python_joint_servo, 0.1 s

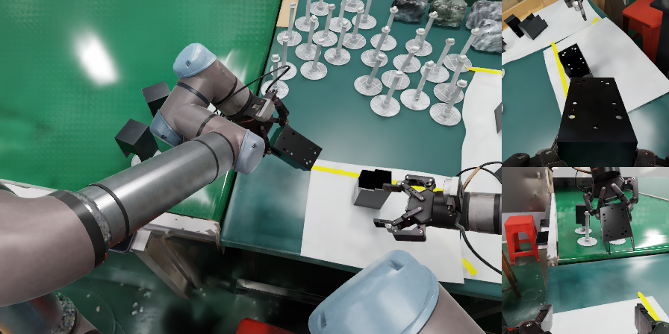R joints 34 -110 138 -73 -44 37, 350 -245 168, 33 80 -50, 92 -38 0, 87. L joints 57 -76 106 -140 -122 -91, 512 -34 185, -5 -59 -80, -81 50 -32, 63. Camera 9 8 880, 53 4 -85, 2 -100 -4
right.servo_j([0.585, -1.920, 2.402, -1.276, -0.762, 0.649])
right.gripper.move(0.087)
left.servo_j([0.999, -1.320, 1.849, -2.438, -2.128, -1.584])
left.gripper.move(0.063)

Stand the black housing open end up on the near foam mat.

left.servo_j([0.903, -1.187, 1.952, -2.786, -2.389, -1.950])
left.gripper.move(0.023)
